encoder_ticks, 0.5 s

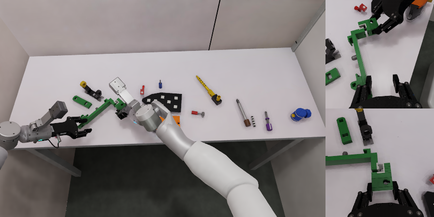R joints 56 -7 -62 -49 47 40 -5, 584 170 51, 53 49 -69, 70 -71 3, 38. L joints -45 64 62 -68 -46 1 -52, 498 305 65, 40 -68 -61, -87 -50 0, 42. Camera 147 -7 867, 47 1 -88, 0 -100 -1
2680,1965,1338,1490,2582,2499,1987,38,1530,2780,2749,1270,1525,2063,1451,42

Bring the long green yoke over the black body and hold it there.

2571,2165,1327,1296,2508,2200,1969,0,1524,2773,2741,1258,1491,2091,1435,42
